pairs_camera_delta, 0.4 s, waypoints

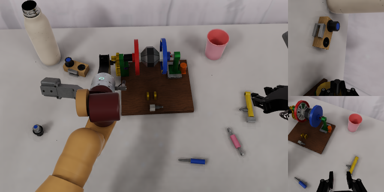R 255 -3 670, -30 -13 95, 89 -39 23, 27. L -105 -92 873, -4 -44 90, -3 -90 -44, 13. Camera 774, 0 -51 -86

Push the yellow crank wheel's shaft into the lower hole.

R: position x=+0 y=+0 z=+0 grip=+1 | L: position x=+1 y=+0 z=-1 grip=+14
